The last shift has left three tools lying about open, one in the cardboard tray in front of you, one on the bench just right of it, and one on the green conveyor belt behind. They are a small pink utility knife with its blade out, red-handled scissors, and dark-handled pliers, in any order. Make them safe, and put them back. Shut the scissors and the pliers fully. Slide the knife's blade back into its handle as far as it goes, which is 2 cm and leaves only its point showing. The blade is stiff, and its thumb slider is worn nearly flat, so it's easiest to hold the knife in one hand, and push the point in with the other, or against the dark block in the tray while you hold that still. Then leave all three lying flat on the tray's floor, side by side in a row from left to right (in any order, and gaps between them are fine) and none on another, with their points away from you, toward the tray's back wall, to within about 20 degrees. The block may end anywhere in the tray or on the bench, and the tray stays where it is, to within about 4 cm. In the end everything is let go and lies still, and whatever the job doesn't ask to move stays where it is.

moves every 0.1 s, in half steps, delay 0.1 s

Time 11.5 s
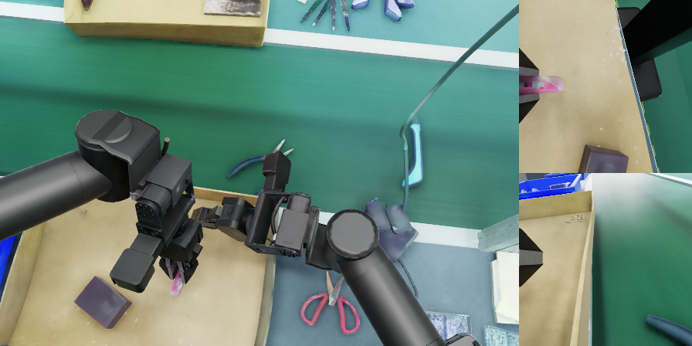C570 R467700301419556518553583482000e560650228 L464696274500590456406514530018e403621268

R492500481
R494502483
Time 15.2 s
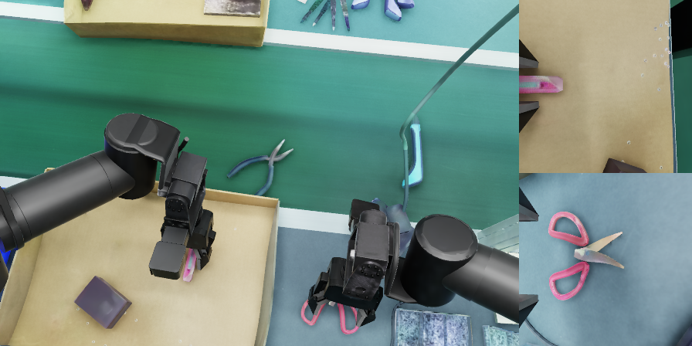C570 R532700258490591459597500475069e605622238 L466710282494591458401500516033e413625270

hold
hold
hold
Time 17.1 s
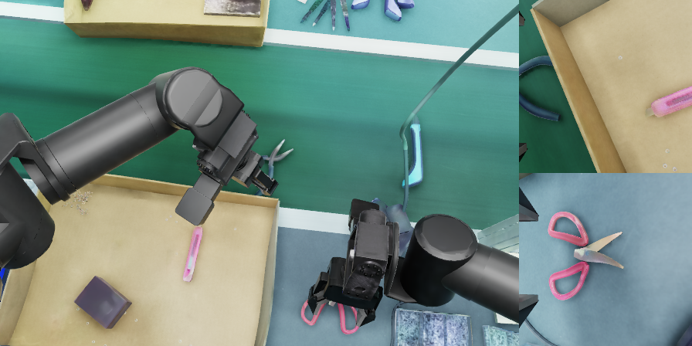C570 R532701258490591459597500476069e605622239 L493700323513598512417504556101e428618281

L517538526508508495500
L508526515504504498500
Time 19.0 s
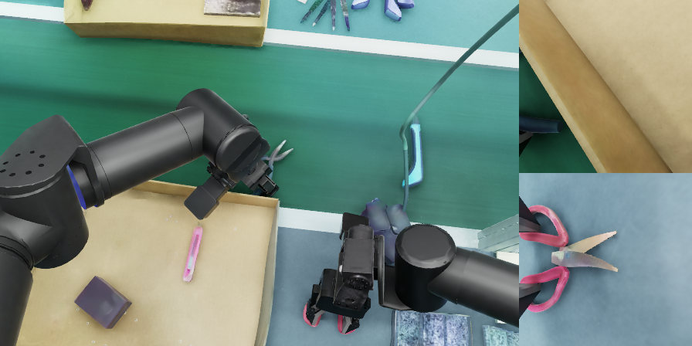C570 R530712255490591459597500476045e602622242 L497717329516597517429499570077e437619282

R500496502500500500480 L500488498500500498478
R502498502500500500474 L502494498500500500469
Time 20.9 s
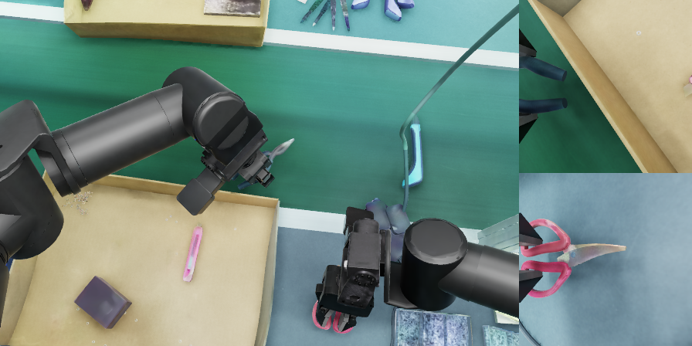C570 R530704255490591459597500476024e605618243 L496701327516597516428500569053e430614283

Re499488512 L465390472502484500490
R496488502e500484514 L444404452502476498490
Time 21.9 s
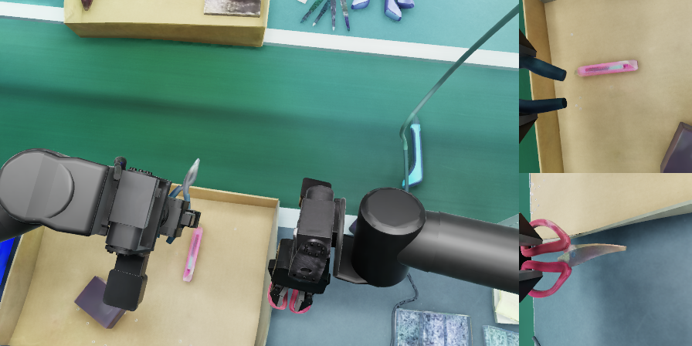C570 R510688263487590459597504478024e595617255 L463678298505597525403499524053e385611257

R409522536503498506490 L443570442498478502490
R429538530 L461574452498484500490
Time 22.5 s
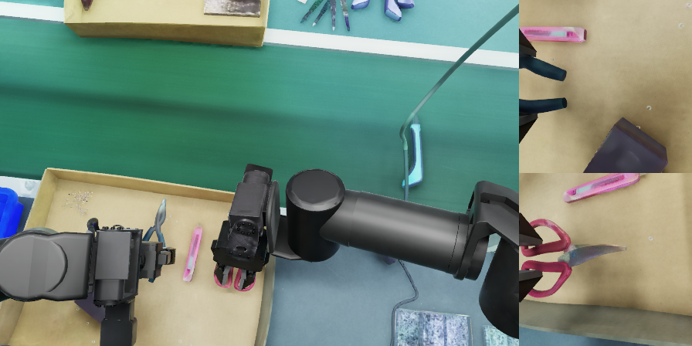C570 R486698272483590461597509478024e571623263 L450700284501597525400500505053e378611243

R488548501 L493550489498496500490
R496542500e478522486 L495540494
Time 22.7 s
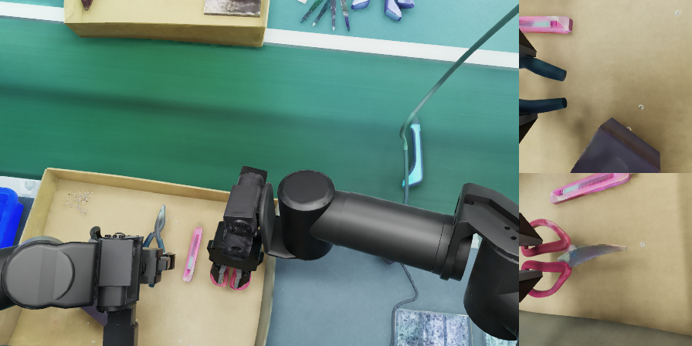C570 R484703273483590461597509478024e567625263 L449705283501597524400500504053e378613242

R498534498e482522486 L497532494
R498522496498502500514 L500522498500500500517
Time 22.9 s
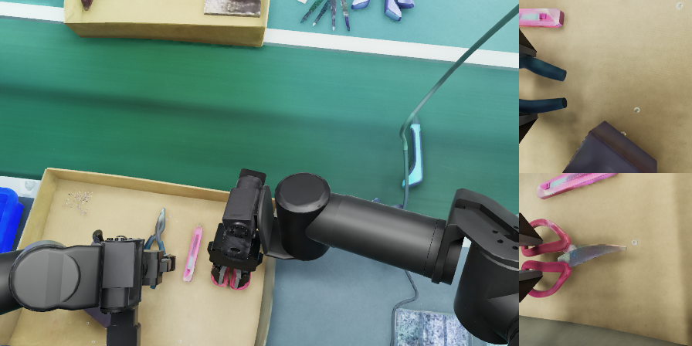C570 R484707273484591461597508479024e565626262 L448709283500597524400500503053e379614242

R498512498498500502511 L500514498500500500517
R498506500500500502508 L498508498500500500514
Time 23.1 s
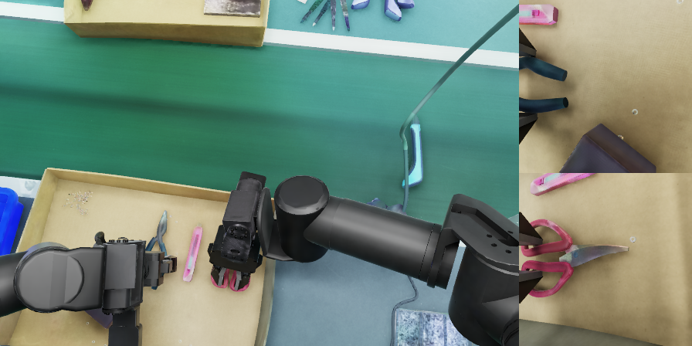C570 R484708273484590460597508478029e564628261 L448710283500597524400500503060e380615242

R498504500 L498504498
hold
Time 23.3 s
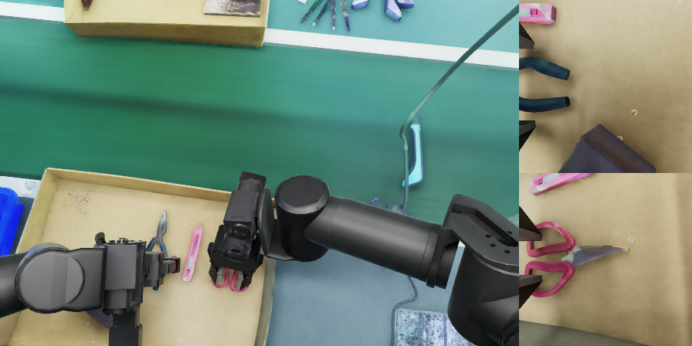C570 R484709273483590460597509478034e564628261 L448711282501597524400500503068e380615242

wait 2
R500492500 L498494498
R502482500 L498484498
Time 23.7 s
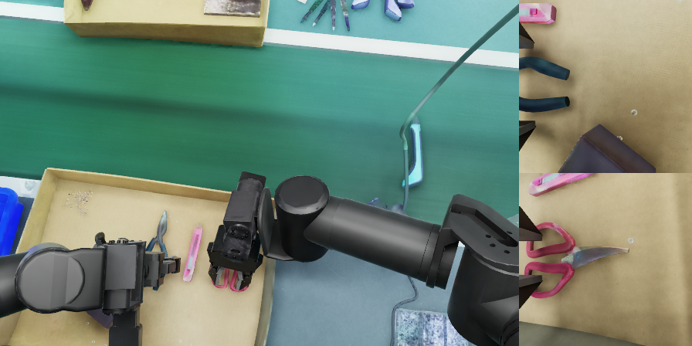C570 R483709273483590460597509478034e564628261 L448711282501597524400500503069e380615242

R510458501500500500506 L496458500
R514436502500500502506 L494438505
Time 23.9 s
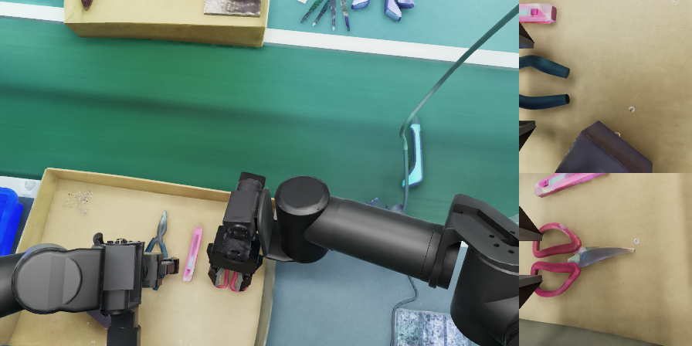C570 R484706272483590460597508478034e566627261 L448709282500597524400500503069e379614242

R542422499503500508529 L471422511502500500524
R570418492503500512526 L451414513500500500524
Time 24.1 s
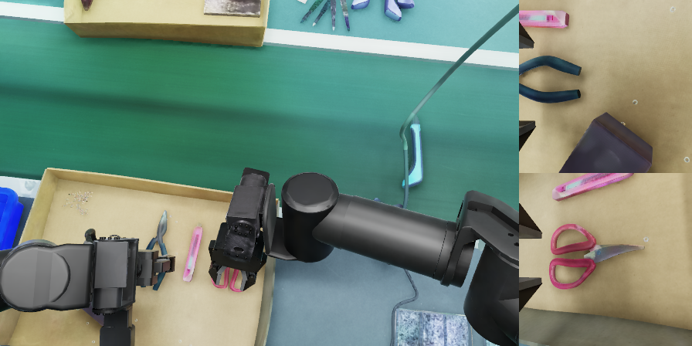C570 R486699272482590460597510479043e571625261 L446702282500597523400500502073e376609241

R601436489504500514540 L439424517502500500529
R613452486506500515534 L444438518504500500517
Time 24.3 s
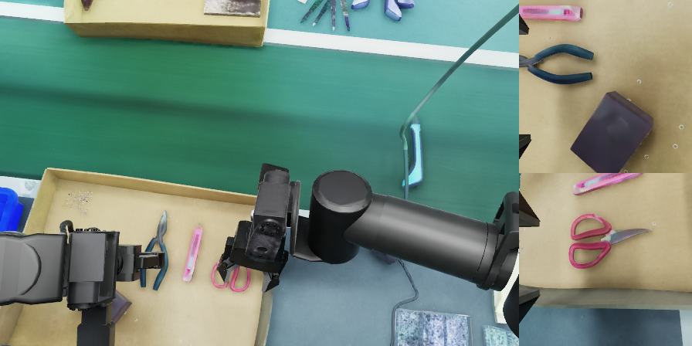C570 R492693271479590461597513478060e579623260 L442696282500597522400500502089e373603240

R607474486504502514535 L461458510502500500510
R589484488503500512520 L479470508
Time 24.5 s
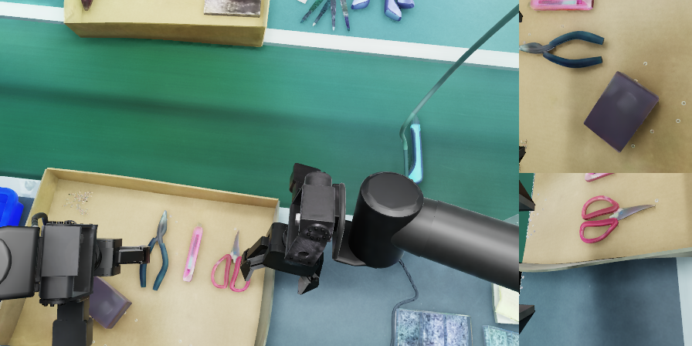C570 R506688270473589463596520479090e594619254 L435689284501597524400500502105e370595237

R559494490501500508511 L492484503
R536496494 L498494502
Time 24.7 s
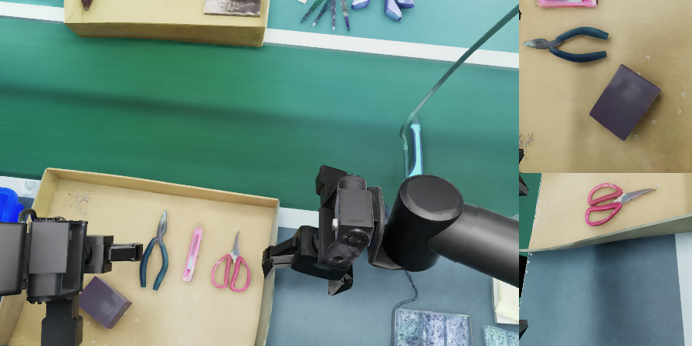C570 R514686268470588463595524479104e601616249 L433687285501597524400500502106e369592236

R514498496
R504498500
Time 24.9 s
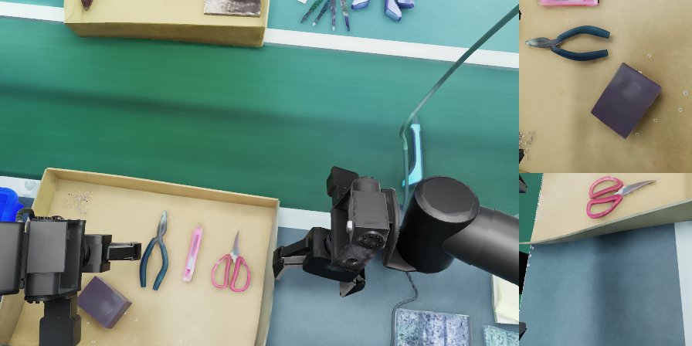C570 R517686268469588463595525479106e604615248 L433686285501597524400500502106e369592236

R500498498e501506492
Re501506492
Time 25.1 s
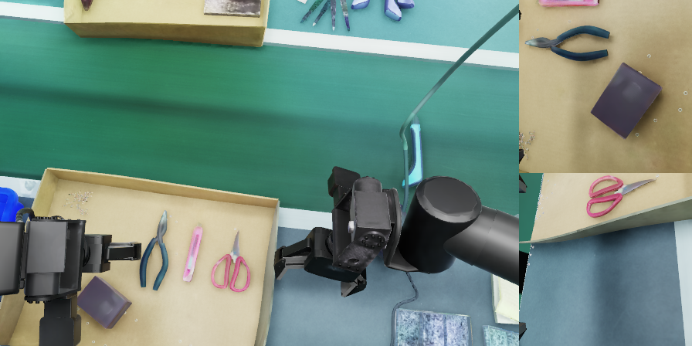C570 R517686268469588463595525479106e604615247 L433686285501597524400500502106e369592236

hold
hold
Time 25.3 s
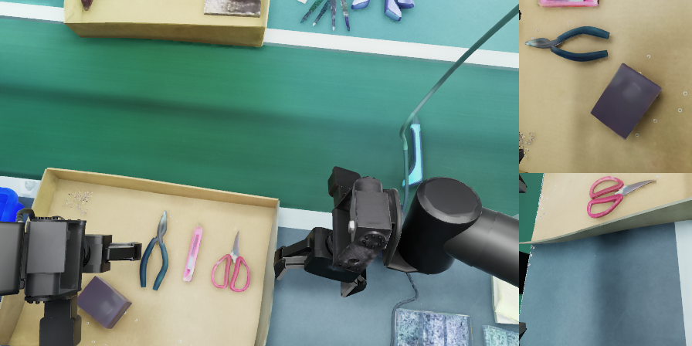C570 R517686268469588463595525479106e604616247 L433686285501597524400500502106e369592236

hold
hold
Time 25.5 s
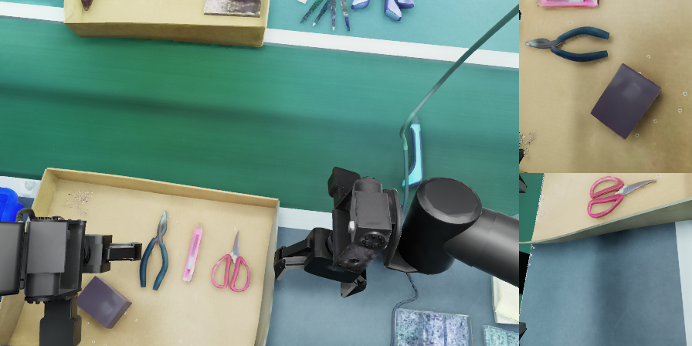C570 R517686268469588463595525479106e604616247 L433686285501597524400500502106e369592236

hold
hold
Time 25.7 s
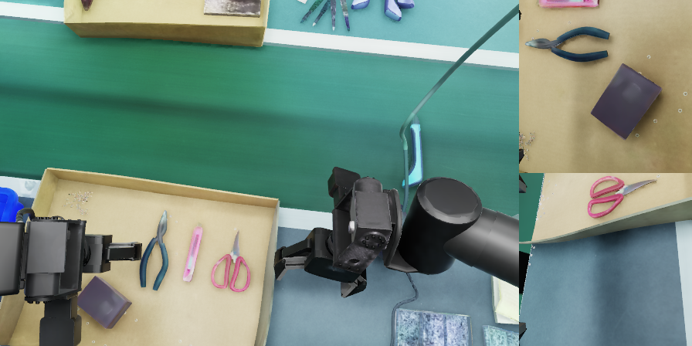C570 R517686268469588463595525479106e604616247 L433686285501597524400500502106e369592236

hold
hold
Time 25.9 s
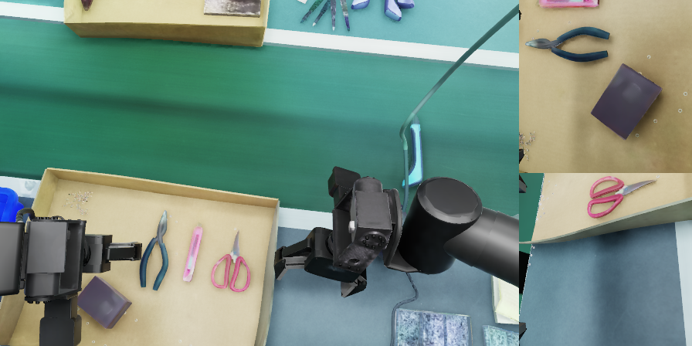C570 R517686268469588463595525479106e604616247 L433686285501597524400500502106e369592236

hold
hold
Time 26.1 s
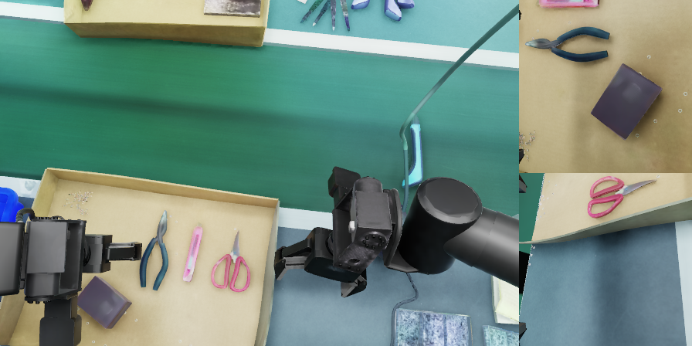C570 R517686268469588463595525479106e604616247 L433686285501597524400500502106e369592236

hold
hold
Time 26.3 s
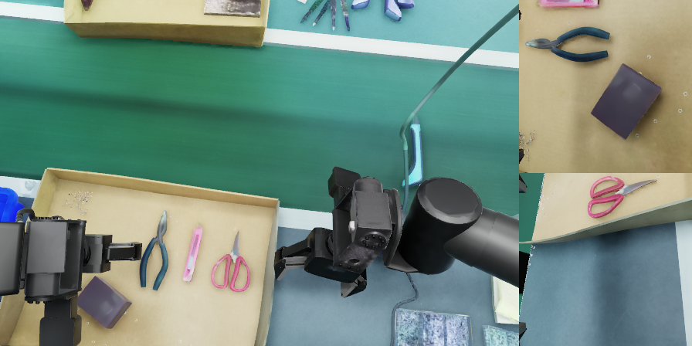C570 R517686268469588463595525479106e604616247 L433686285501597524400500502106e369592236

hold
hold
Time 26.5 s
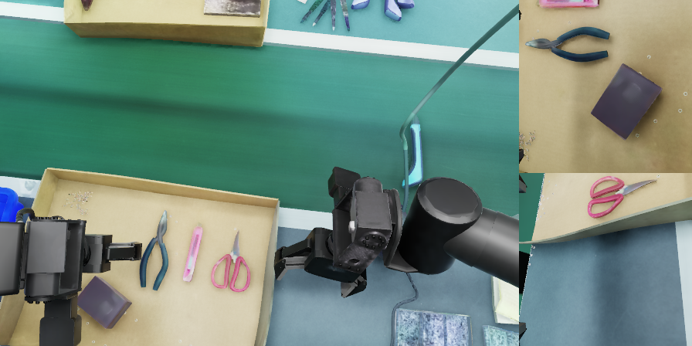C570 R517686268469588463595525479106e604616247 L433686285501597524400500502106e369592236

done
